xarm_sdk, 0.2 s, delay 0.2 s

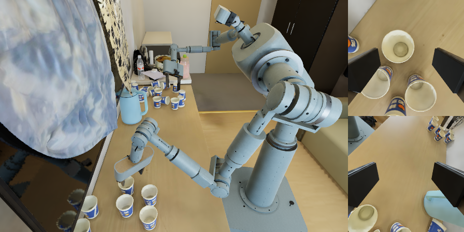R 443 -320 237, -9 73 -67, 76 48 43, 84. L 527 353 125, 29 -23 -93, -63 -77 0, 83. Camera 265 859 813, 12 -82 -57, -99 -14 0
right.set_servo_cartesian([442.7, -320.0, 237.4, 147.6, -37.1, 143.3])
right.set_gripper_position(810)
left.set_servo_cartesian([527.2, 353.2, 125.0, -179.8, -21.8, -39.5])
left.set_gripper_position(806)

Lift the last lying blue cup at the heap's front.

right.set_servo_cartesian([442.6, -320.0, 237.4, 147.7, -37.2, 143.3])
right.set_gripper_position(796)
left.set_servo_cartesian([522.7, 352.8, 129.7, -179.9, -21.9, -39.4])
left.set_gripper_position(805)
